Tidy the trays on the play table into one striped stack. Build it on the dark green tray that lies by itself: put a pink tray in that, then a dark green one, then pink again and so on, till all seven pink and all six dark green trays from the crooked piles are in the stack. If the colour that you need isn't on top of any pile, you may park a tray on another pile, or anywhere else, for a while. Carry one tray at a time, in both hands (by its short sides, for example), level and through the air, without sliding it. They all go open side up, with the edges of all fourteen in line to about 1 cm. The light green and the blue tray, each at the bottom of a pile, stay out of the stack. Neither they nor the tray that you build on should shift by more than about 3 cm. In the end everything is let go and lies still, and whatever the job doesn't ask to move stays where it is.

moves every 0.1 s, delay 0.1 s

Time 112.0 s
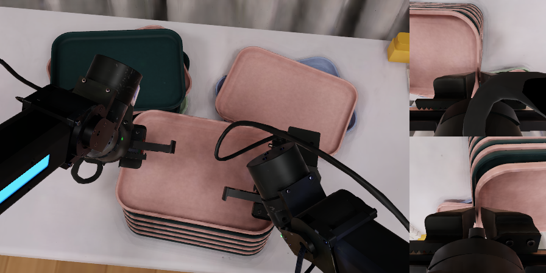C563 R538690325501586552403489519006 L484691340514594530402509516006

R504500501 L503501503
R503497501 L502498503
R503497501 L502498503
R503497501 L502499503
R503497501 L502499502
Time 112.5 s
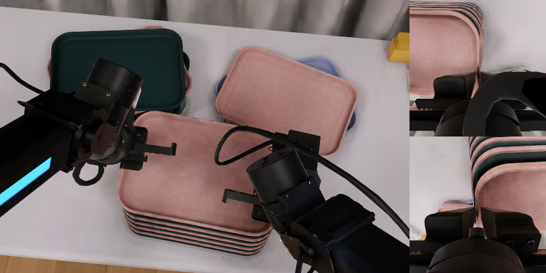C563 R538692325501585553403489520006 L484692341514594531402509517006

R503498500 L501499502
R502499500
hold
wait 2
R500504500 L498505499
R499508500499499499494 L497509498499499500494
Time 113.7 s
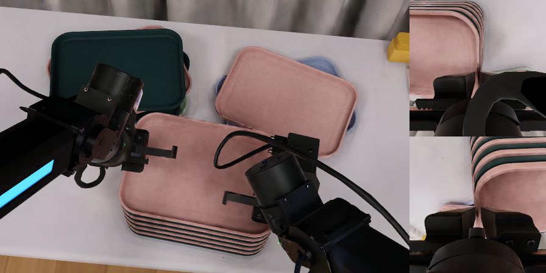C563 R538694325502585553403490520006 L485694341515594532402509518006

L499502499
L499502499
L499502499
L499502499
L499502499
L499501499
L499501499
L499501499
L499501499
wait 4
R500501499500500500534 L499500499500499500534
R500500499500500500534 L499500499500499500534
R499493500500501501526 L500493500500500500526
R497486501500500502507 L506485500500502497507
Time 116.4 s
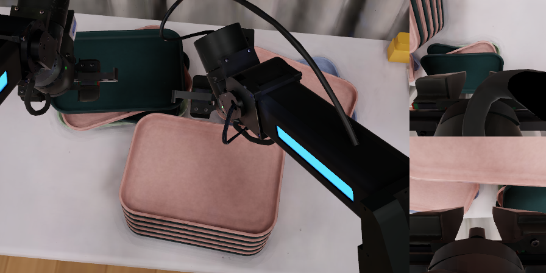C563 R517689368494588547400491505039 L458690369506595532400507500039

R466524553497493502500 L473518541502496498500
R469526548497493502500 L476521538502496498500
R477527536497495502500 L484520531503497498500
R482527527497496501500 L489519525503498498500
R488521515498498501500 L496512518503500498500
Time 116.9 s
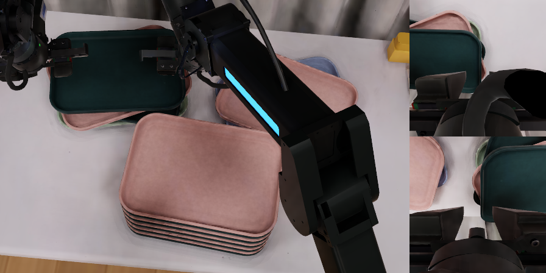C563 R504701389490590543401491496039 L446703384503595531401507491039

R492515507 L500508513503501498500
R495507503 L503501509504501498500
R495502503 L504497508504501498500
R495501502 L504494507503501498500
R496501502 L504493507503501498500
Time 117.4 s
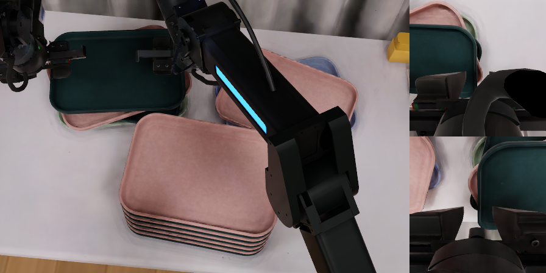C563 R504704391490590542400491495039 L445706385503595532401507491039

R496502501 L504495506503501498500
R496502501 L504496505502501498500
R496501501 L503496504
R498501501 L501497503
hold
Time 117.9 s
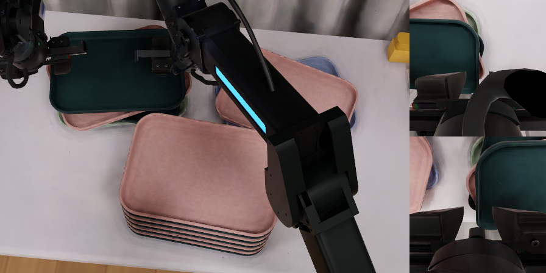C563 R503705391489590542401490495039 L446705387505594533401508491039

hold
hold
hold
R500507500 L501507501
R501513501500500501500 L501514501
R501515500 L501516500
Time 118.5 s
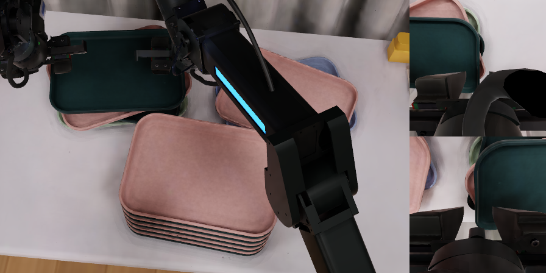C563 R502707391488590542401489495039 L446707387505594534401509492039

R501512501 L501514500
R501505502 L501507501
R501502501 L501503500
R502501500
R502501500
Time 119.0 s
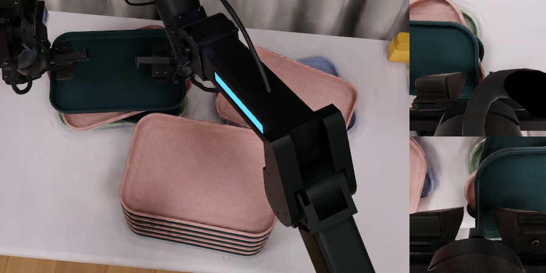C563 R502710391488590542401489495039 L446710387505594534401509492039

hold
R502499501
hold
hold
hold
hold
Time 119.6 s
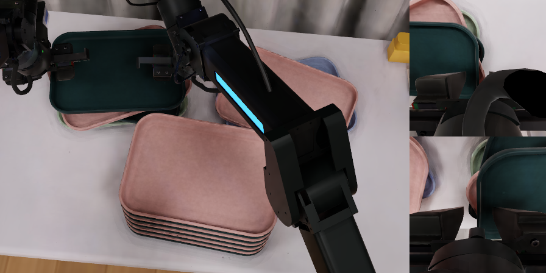C563 R503710391488590542401489495039 L447710387505594534401509492039

hold
R500499500500500500460 L500500500501500501461
R500499500500500500460 L500500500501500501461
R500499500500500500474 L500499501501500501475
R500500499500500500494 L498499499500500500494
R500500499500500499494 L499499499500500500494
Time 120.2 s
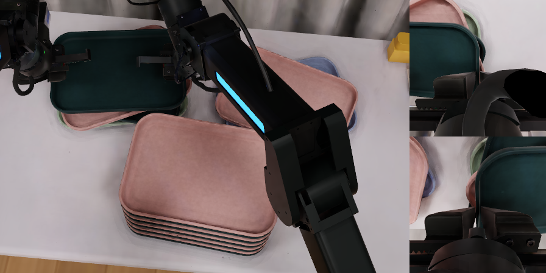C563 R503710391487590542401488495006 L447710387505594534401509492006

R500500499500500499494 L499500499500500500494
hold
hold
L499499499
R500499499 L499498500
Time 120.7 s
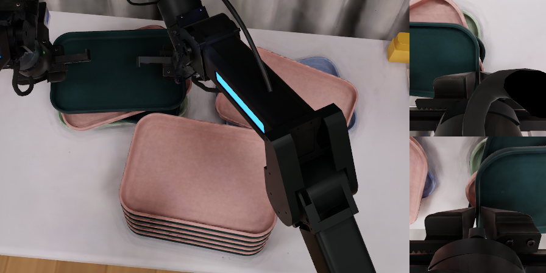C563 R503710391487590542401488495006 L447710387505594535401509492006

R501495500 L499494500
R501490500 L500490500
R502476500 L501475500
R503464500 L501462501
R507450493 L506449495501501501494
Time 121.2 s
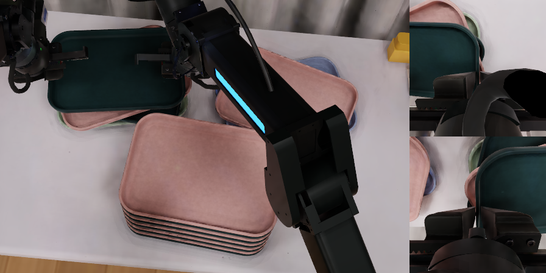C563 R502705390488590541401488495006 L447706386506594533401509492006

R512444485501502500494 L511443489501502501494
R521451469500504499494 L520450477500504501494
R527461458500505499494 L526460468500505501494
R531477450500506499494 L531477462500506501494
R532487449501506500494 L532486461501506501494
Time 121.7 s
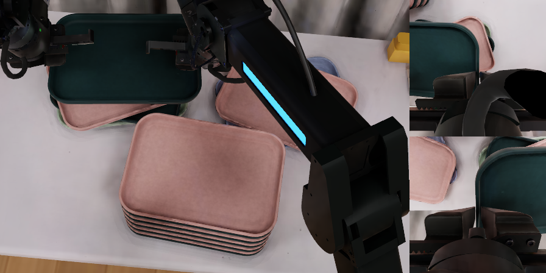C563 R511683377490590542401489501006 L455684376508594532400509498006

R533495448502507500494 L533494461502507501494
R533498448503507500494 L533497462503507501494
R533500449503507499494 L534499463503507501494
R533501450503507499494 L534500463503506501494
R532502451503507499494 L533502464503506501494
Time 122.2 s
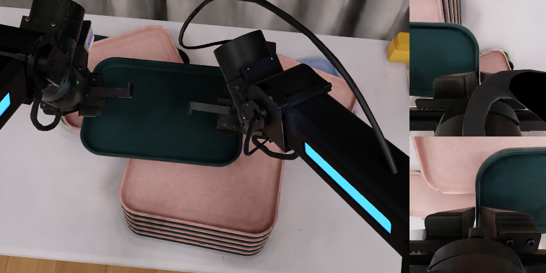C563 R527682348495591542401489512006 L471683354512595530401510509006

R531503452503506499494 L532503465503506501494
R525506463503505499494 L526506473503504501494
R520509471502504499494 L520509479503503501494
R511510486502503499494 L511509490503502501494
R506508496503502500494 L505508499503501501494
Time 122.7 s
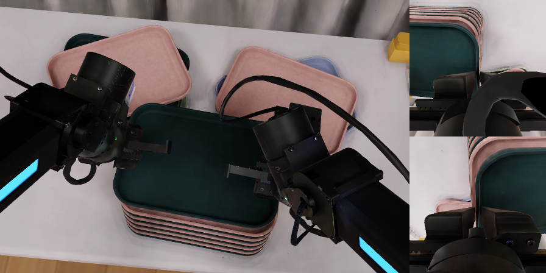C563 R539687327499591542403490520006 L484688337515594529402510518006

R503503502503501500494 L501503504503500501494
R502500503 L501500504
R502498503 L501498504
R502498503 L500498504
R502498503 L500498504
R502498503 L500499503
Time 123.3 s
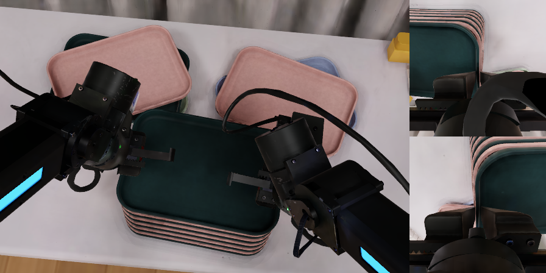C563 R539688327499590543403489521006 L484688337515594531402509518006

R502499502 L500499502
hold
hold
hold
R500503500 L498505501
R499508501 L497509501
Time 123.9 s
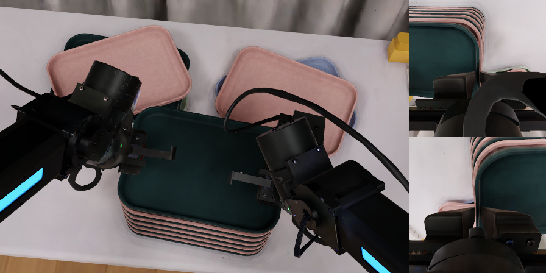C563 R539688328500590544403489521006 L484688338515594532402509518006

R498509500 L497510501
R498507500 L497508501
R499504500 L498505500
R499502500 L498503500
R499501499 L497502500
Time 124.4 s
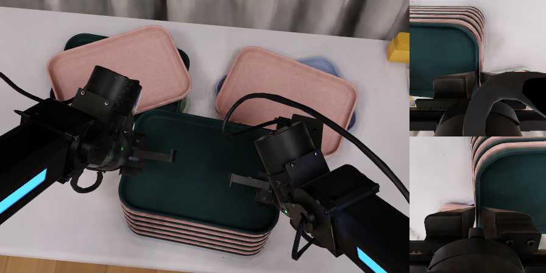C563 R539691328500589545403490521006 L484691338515593532402509518006

R499501499 L497502499
R499502499 L497502499
R499501499 L497502499
L497502499
L498502499
L498501499
L498501499
L498501499
L498501499
L498501499
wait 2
R499500500499500500534 L499500500500500500534
R499500500500500500534 L499500500500500500534
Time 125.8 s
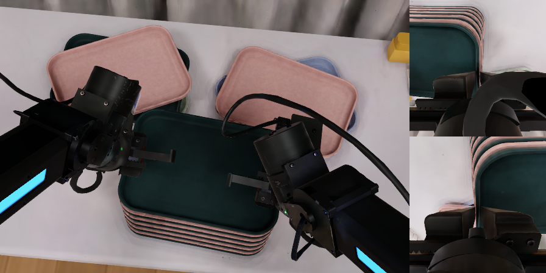C563 R539691328500590544403490521014 L483691338514593533402508518014

R499493500500500500526 L501493499499500499526
R499485502501500501507 L510485499499502496507
R494474512502498501500 L504474506500500496500
R489469522502496501500 L498466511501497496500
R479477541502491501500 L485473523501492496500
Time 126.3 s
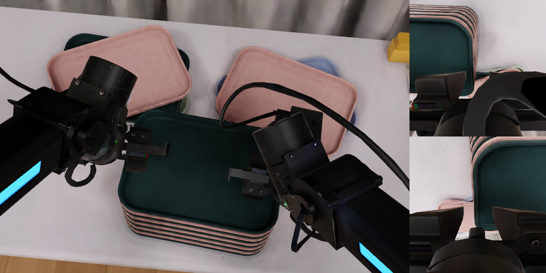C563 R538685330500589545402490519039 L481686340510594532401506515039

R473488554502487501500 L475484531500488497500
R467501563503484501500 L470499537499486497500
R465507567504483501500 L471507538500486497500
R464515566504483501500 L473515538501486497500
R464519565504484502500 L474518540502486497500
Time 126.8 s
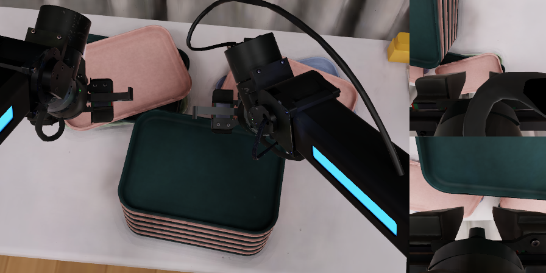C563 R525684356490589545401490498039 L466684355503594533400505494039

R464525564504484502500 L475523540502486496500
R465528562504485502500 L475526540502486496500
R468532556504486501500 L479529538503487497500
R469534552504486501500 L481531536503488497500
R475532541502489501500 L487528530503490497500
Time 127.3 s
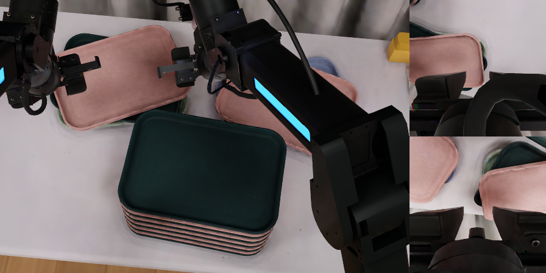C563 R507699388478586546404490473039 L450700374495594532405505470039

R481529531501491501500 L490524525503492497500
R489521519501494501500 L498516517503495497500
R494516511501497501500 L502511512502498497500
R497508506 L504504509502499497500
R498503504 L505500507502500497500
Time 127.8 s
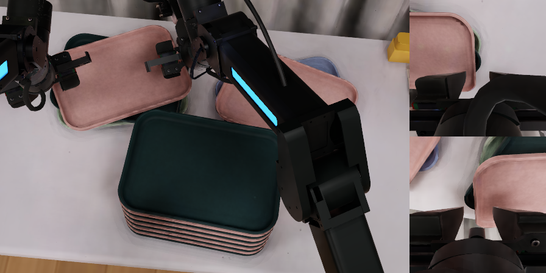C563 R502708395474586545407490466039 L446709379492594532408505462039

R498501504 L506498505502500497500
R498501504 L506498505502500497500
R499501503 L506499505502501498500
R499503502 L506498505502501498500
R499502502 L506499503
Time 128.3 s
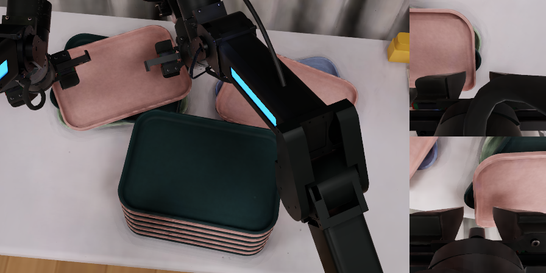C563 R502708396474585545407490465039 L446709380493594533408506462039

L505499502
L503500501
hold
hold
hold
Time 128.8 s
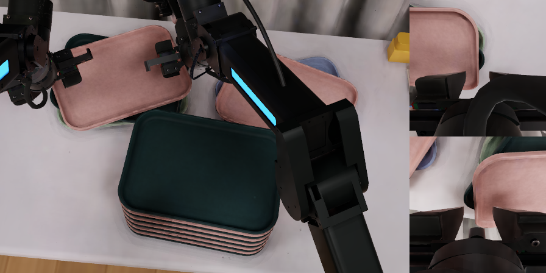C563 R502709396473585545407489465039 L447709381494594534408508462039

hold
R500507501 L501507500
R501513501 L502514501
R501515500 L501516500
R501513499 L500512501
R500507499 L499505501
R500504499
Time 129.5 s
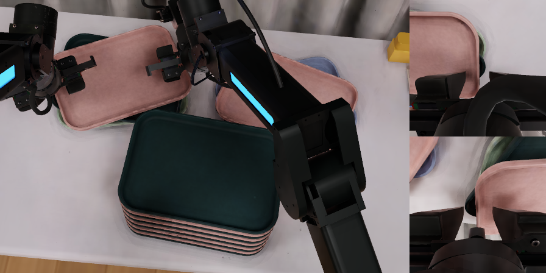C563 R502714397473585546407489465039 L448714381494594534408508462039

hold
R500502499
R500502498
R500502498
hold
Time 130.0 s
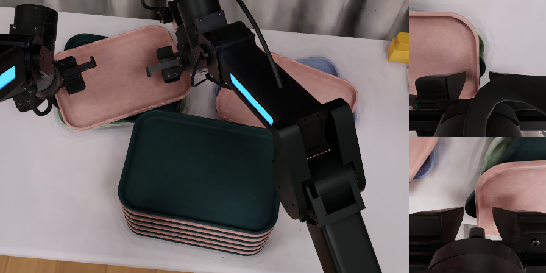C563 R502714397473585546407489465039 L448714381494594534408508462039

hold
hold
R500499500499500500460 L500499501500500499461
R500499500500500500460 L500499501500500499461
R500500500500500500474 L500499500500500500475
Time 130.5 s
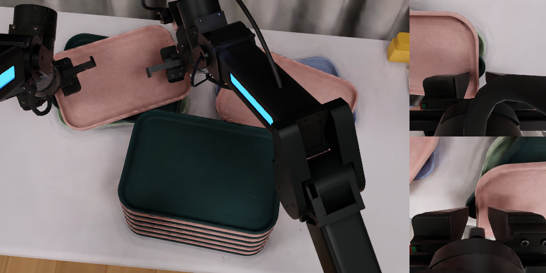C563 R502714397473585545407489465006 L448714381495594534408509462006

R501500500500500500494 L500500499500500500494
R500499500500500500494 L500500499500500500494
R500499500500500500494 L500499499500500500494
R500494500 L500495499
R500490500 L500491499
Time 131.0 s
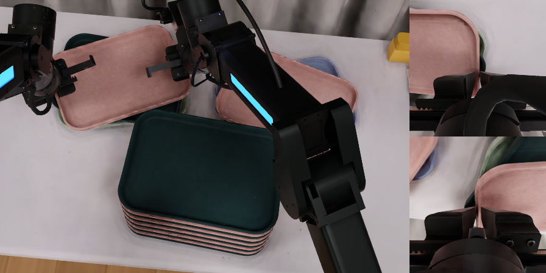C563 R502714397473585545407489465006 L448714381495594534408509462006

R501476499 L500476499
R502462500 L501463501
R505445497501502499494 L503446499501502500495
R508438491501503499494 L506439496501503501495
R515440477500506499494 L512441488501506501495
